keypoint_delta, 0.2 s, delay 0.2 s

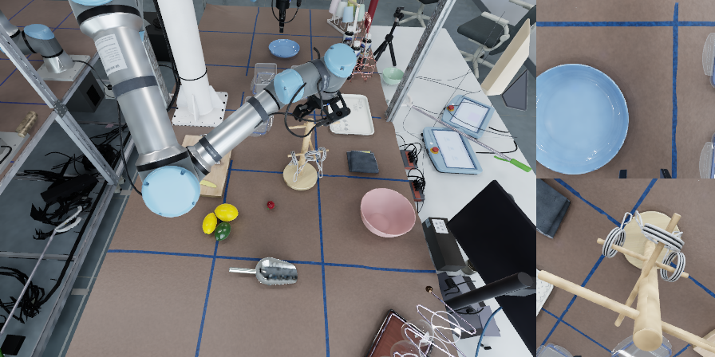R 151 650 726, -8 91 41, -87 14 -47, 87. L 85 799 1603, 0 100 0, -6 0 -100, 31. Camera 1002, 1 82 57, 100 -1 0

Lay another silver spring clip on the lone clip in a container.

R522564391512517464495485536 L500500500499500495500500504
